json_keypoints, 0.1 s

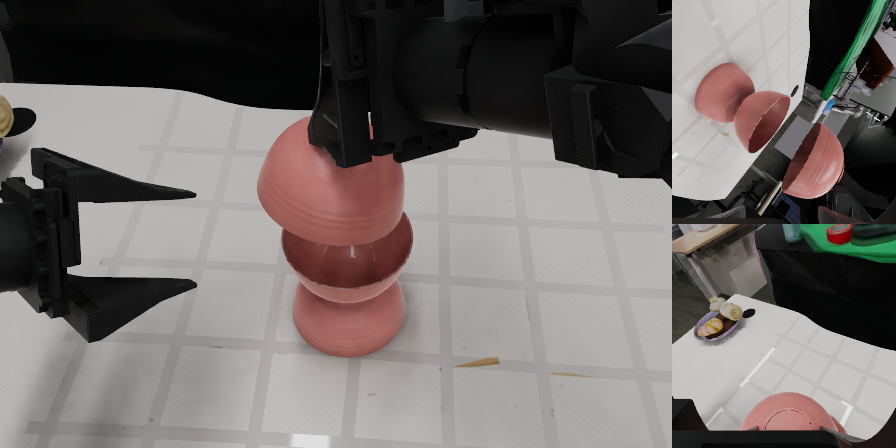R 388 31 252, 71 55 -45, 50 -84 -22, 49. L 324 153 211, 49 -76 -43, 58 -8 81, 62. Camera 53 40 544, 65 1 -76, -2 -100 -3
{"right": {"points": [302.9, -34.7, 305.5, 370.3, 59.7, 259.3, 405.2, 1.9, 243.9]}, "left": {"points": [264.4, 243.4, 262.3, 347.6, 149.3, 244.4, 299.8, 155.9, 177.5]}}

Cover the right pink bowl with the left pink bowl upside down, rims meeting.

{"right": {"points": [309.7, -28.6, 285.9, 378.9, 55.8, 228.3, 410.3, 8.8, 225.1]}, "left": {"points": [264.3, 243.3, 262.4, 347.4, 149.2, 244.3, 299.8, 155.8, 177.7]}}
